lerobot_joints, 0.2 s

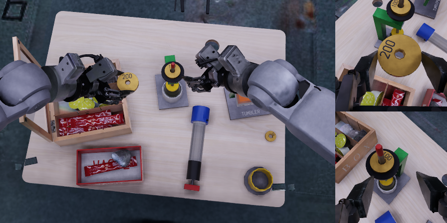R joints 24 41 -63 100 77 -41 -7, 567 -31 239, 38 54 -75, 84 -54 4, 59. L joints -63 -33 110 -109 -88 20 14, 507 133 256, 38 -55 -74, -82 -57 0, 56. Camera 169 -5 1165, 29 3 -96, 9 -100 0
{"right_j1.pos": 24.4, "right_j2.pos": 40.6, "right_j3.pos": -63.2, "right_j4.pos": 99.9, "right_j5.pos": 77.3, "right_j6.pos": -41.0, "right_j7.pos": -6.5, "right_grip.pos": 67, "left_j1.pos": -63.3, "left_j2.pos": -33.0, "left_j3.pos": 109.8, "left_j4.pos": -109.4, "left_j5.pos": -88.1, "left_j6.pos": 19.9, "left_j7.pos": 13.7, "left_grip.pos": 63}

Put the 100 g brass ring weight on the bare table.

{"right_j1.pos": 25.9, "right_j2.pos": 41.9, "right_j3.pos": -65.4, "right_j4.pos": 99.9, "right_j5.pos": 81.5, "right_j6.pos": -39.7, "right_j7.pos": -3.4, "right_grip.pos": 67, "left_j1.pos": -63.3, "left_j2.pos": -33.1, "left_j3.pos": 109.8, "left_j4.pos": -109.4, "left_j5.pos": -88.2, "left_j6.pos": 19.9, "left_j7.pos": 13.7, "left_grip.pos": 17}
